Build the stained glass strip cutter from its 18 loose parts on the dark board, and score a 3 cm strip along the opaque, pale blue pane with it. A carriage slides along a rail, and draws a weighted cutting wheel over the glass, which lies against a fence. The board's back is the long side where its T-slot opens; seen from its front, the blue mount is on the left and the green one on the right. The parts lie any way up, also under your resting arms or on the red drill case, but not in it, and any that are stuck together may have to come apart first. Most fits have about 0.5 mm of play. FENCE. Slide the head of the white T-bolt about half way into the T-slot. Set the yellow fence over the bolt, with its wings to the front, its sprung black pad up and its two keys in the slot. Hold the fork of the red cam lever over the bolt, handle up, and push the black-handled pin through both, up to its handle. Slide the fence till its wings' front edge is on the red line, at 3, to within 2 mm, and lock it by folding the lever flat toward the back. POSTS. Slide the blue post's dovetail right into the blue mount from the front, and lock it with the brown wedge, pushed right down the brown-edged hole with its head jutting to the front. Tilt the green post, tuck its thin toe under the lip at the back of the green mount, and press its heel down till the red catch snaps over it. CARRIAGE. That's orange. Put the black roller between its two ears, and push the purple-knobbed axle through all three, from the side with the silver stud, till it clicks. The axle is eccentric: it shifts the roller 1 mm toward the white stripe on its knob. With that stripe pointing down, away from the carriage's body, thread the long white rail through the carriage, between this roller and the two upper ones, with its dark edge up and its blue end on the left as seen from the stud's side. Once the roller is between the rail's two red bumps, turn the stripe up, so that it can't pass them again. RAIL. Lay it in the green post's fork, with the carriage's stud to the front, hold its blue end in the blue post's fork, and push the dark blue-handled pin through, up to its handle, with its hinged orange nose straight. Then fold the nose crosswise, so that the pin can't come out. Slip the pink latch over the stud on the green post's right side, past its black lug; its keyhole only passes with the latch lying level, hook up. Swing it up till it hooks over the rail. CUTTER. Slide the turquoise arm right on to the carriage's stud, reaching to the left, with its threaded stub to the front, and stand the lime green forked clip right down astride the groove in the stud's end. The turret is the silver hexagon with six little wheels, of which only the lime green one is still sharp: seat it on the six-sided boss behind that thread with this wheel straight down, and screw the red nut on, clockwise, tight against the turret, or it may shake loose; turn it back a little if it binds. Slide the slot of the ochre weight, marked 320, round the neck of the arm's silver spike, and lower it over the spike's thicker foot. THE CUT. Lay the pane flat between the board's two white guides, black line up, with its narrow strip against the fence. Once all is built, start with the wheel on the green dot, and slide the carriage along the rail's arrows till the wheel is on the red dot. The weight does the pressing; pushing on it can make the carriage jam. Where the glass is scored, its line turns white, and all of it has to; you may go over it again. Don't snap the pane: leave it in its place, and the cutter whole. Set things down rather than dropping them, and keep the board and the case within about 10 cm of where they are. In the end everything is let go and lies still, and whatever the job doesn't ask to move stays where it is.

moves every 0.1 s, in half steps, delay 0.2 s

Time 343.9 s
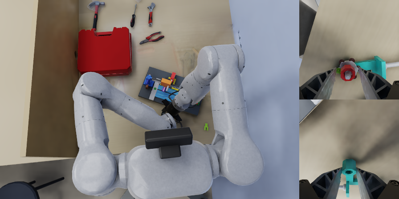C573 R517762304457584468558499418020e552630322 L513759285500600500452500588034e447661310

L498500500500500500488
L498500500500500500488
L498500500500500500488
L500500500500500500494
